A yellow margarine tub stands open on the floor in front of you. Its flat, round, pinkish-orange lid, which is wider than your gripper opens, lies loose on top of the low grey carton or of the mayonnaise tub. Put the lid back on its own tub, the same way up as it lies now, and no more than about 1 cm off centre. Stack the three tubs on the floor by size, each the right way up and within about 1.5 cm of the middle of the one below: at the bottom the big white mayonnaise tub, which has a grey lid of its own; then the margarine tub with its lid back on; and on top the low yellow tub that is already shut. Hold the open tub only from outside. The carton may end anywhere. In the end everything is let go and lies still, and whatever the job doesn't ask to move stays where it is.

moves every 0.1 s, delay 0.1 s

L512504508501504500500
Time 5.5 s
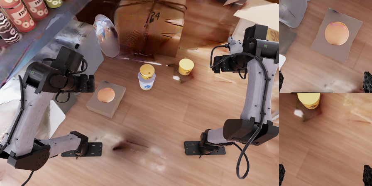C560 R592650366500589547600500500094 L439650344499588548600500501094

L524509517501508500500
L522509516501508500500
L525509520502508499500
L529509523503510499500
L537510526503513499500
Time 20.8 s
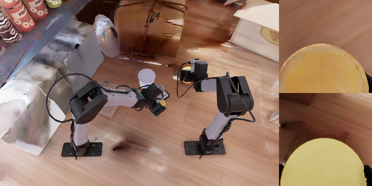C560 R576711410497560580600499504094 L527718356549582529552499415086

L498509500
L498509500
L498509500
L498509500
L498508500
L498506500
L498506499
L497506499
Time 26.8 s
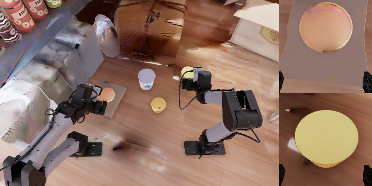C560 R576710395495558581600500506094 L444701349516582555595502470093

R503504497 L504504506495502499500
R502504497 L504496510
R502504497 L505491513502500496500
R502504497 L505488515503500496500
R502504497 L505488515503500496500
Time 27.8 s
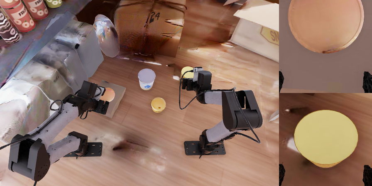C560 R576710395495558581600500505094 L445708352512589544595503468093

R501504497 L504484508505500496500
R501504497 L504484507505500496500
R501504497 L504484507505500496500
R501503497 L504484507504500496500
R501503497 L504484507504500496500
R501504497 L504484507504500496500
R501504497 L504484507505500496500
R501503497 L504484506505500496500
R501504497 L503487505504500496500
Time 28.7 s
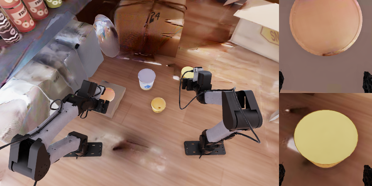C560 R576710395495558581600501505094 L445707352513589545595502468093

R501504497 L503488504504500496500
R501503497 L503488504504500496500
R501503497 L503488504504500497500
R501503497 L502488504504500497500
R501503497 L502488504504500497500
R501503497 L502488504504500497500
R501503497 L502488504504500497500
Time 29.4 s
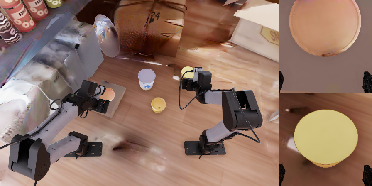C560 R576711395495559581600501505094 L445707352513589545595502468093

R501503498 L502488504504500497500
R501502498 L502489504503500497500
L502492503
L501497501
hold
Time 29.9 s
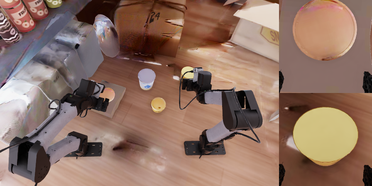C560 R576711394496559581600500505094 L446704354516587548595500468093

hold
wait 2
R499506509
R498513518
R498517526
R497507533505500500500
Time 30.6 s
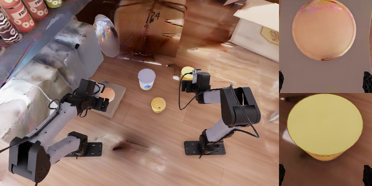C560 R576721394496566575600500505094 L446704354516586548595500468093

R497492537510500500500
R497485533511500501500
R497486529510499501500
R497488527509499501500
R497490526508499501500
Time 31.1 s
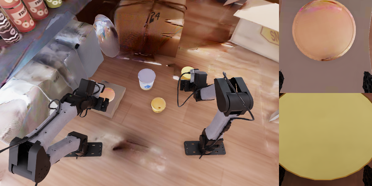C560 R576723400497564577600500504094 L446704354516586548595500468093

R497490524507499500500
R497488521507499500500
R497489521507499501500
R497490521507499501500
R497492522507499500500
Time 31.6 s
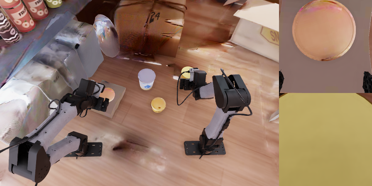C560 R576724403497564577600500504094 L446704354516586548595500468093

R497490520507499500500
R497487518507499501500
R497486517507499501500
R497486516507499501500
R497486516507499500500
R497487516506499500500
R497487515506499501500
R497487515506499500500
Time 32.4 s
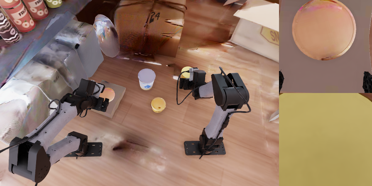C560 R576725404497563577600500504094 L446704354516587547595500468093

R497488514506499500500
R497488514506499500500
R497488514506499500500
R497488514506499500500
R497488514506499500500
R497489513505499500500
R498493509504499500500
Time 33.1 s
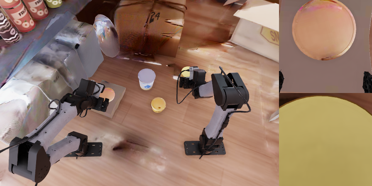C560 R576723407497561580600500504094 L446704354516587547595500468093

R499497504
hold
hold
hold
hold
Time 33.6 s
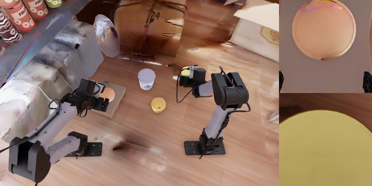C560 R576722408497559581600500504094 L446704354516587547595500468093

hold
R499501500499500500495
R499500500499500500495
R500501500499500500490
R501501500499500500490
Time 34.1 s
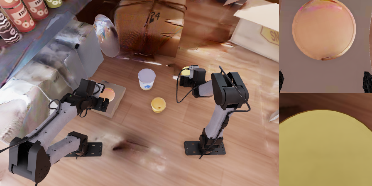C560 R576722408496559581600500504087 L446704354516587547595500468093

R500500500500500500490
R500500500500500500490
R500500500499500500495
R500500500500500500495
R499484500500500500495
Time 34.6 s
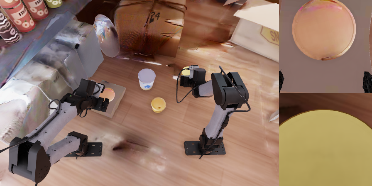C560 R576722408496559581600500504086 L446704354516587547595500468093

R499468499499499500505
R492447498499498500500
R485428498501496500500
R471415502506493501500
R472430505508493501500
